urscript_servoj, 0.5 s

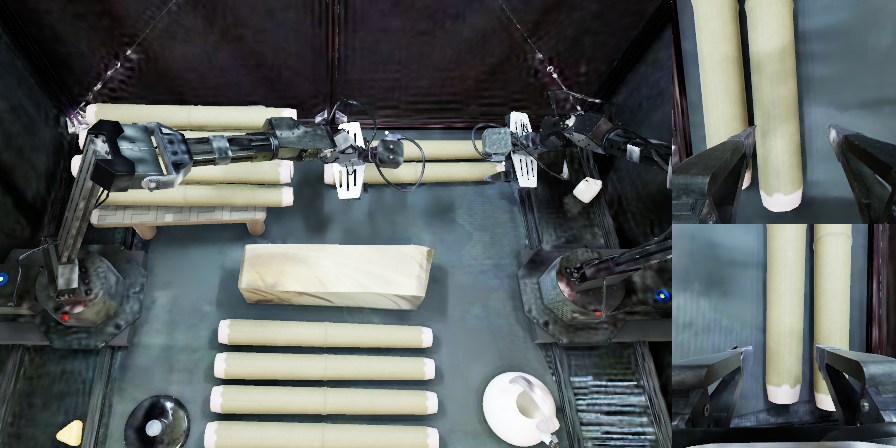R joints -80 -11 52 42 35 -117, 273 -329 79, 24 43 -87, 96 4 29, 52. L joints 25 34 -10 7 38 23, 257 -65 68, 25 -41 -88, -96 1 -28, 55. Camera -303 17 959, 44 -2 -90, -1 -100 2
servoj([-1.3936, -0.1867, 0.9099, 0.7372, 0.6195, -2.0500]) # right
rq_move(52) # right
servoj([0.4296, 0.5899, -0.1793, 0.1153, 0.6598, 0.3999]) # left
rq_move(37) # left

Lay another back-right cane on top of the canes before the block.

servoj([-1.4064, -0.1602, 0.9156, 0.7616, 0.6134, -2.0574]) # right
rq_move(54) # right
servoj([0.4488, 0.5859, -0.1942, 0.1065, 0.6586, 0.3932]) # left
rq_move(41) # left
